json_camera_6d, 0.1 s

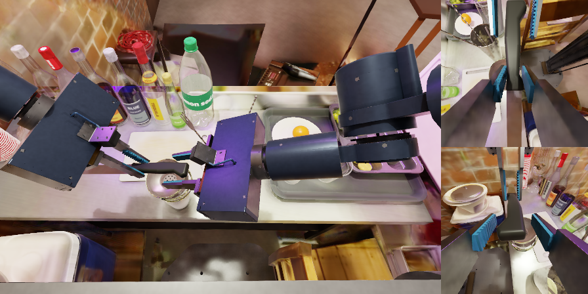R -83 43 384, -86 13 49, 18 -83 53, 51. L -151 36 390, 58 50 64, -13 83 -54, 22. Base. Head 0 57. Camera 618, -1 -54 -84
{"right": {"position": [-0.083, 0.043, 0.384], "rotation": [-0.479, -0.540, -0.692, 0.176, -0.831, 0.527], "gripper": 0.051}, "left": {"position": [-0.151, 0.036, 0.390], "rotation": [0.801, -0.231, -0.552, -0.130, 0.833, -0.537], "gripper": 0.022}, "base": [0.000, 0.000, 0.000], "head": [-0.001, 1.001]}

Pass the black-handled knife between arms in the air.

{"right": {"position": [-0.085, 0.048, 0.386], "rotation": [-0.485, -0.535, -0.692, 0.168, -0.833, 0.527], "gripper": 0.011}, "left": {"position": [-0.151, 0.036, 0.390], "rotation": [0.801, -0.232, -0.551, -0.130, 0.832, -0.539], "gripper": 0.000}, "base": [0.000, 0.000, 0.000], "head": [-0.001, 0.999]}
